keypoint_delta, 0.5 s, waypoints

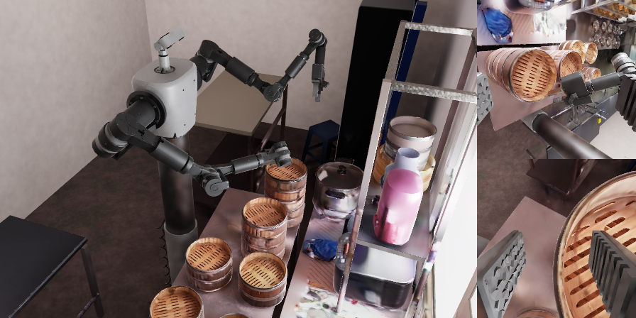R 139 1190 1696, -13 78 62, 98 1 20, 41. L 379 903 1860, -11 74 -67, -31 -66 -68, 80. Camera 1540, 0 56 83, 100 0 0

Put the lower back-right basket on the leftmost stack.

R468498376534503512527502488 L499498498500501501502500501
